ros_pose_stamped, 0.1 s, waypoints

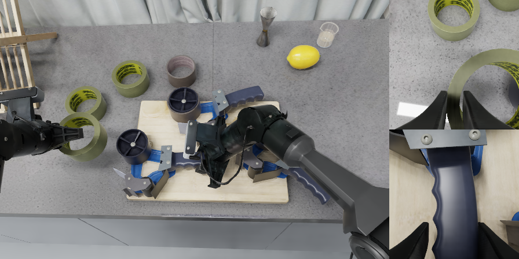R 269 19 59, 2 51 -86, 100 -8 -3, 41. L 284 322 159, 48 4 -87, 12 -99 2, 13. Camera -3 -19 722, 47 7 -88, 3 -100 -7
right_pose: {position: {x: 0.2689, y: 0.0192, z: 0.0590}, orientation: {x: -0.711, y: -0.652, z: -0.184, w: 0.187}}
right_gripper: {position: 0.0411}
left_pose: {position: {x: 0.2841, y: 0.3218, z: 0.1593}, orientation: {x: -0.966, y: -0.060, z: -0.250, w: 0.007}}
left_gripper: {position: 0.0132}

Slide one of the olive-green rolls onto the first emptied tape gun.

right_pose: {position: {x: 0.2683, y: 0.0200, z: 0.0591}, orientation: {x: -0.713, y: -0.650, z: -0.185, w: 0.188}}
right_gripper: {position: 0.0252}
left_pose: {position: {x: 0.2972, y: 0.2679, z: 0.1566}, orientation: {x: -0.965, y: 0.026, z: -0.260, w: -0.013}}
left_gripper: {position: 0.0000}
